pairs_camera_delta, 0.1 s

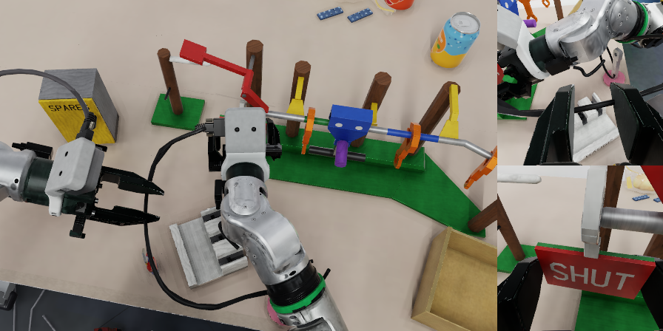R -8 -61 634, -3 -72 70, 100 -2 2, 67. L -110 44 495, 93 23 28, -10 91 -40, 27. Camera 662, 0 -46 -89

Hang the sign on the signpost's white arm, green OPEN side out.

R: position x=-21 y=+17 z=-4 rotation rx=-0.5 ry=-0.5 rz=-1.0 grip=-7 | L: position x=+18 y=+28 z=-13 rotation rx=+0.5 ry=+1.1 rz=+7.1 grip=-1
